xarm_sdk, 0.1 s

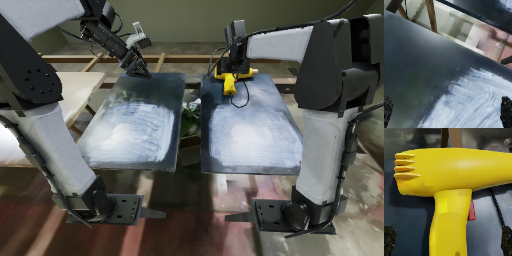R 577 -160 110, 71 -15 -69, -11 -99 10, 93. L 444 204 186, 22 -53 -82, -91 -42 2, 93. Camera -19 4 453, 58 3 -81, 3 -100 -2
right.set_servo_cartesian([577.4, -160.1, 109.6, 171.6, -45.9, 0.0])
right.set_gripper_position(837)
left.set_servo_cartesian([443.7, 203.6, 185.7, 178.7, -34.8, -64.6])
left.set_gripper_position(843)

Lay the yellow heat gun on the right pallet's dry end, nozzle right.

right.set_servo_cartesian([539.1, -155.9, 149.6, 170.2, -44.0, 0.0])
right.set_gripper_position(850)
left.set_servo_cartesian([443.7, 203.4, 185.8, 178.7, -34.8, -64.7])
left.set_gripper_position(849)
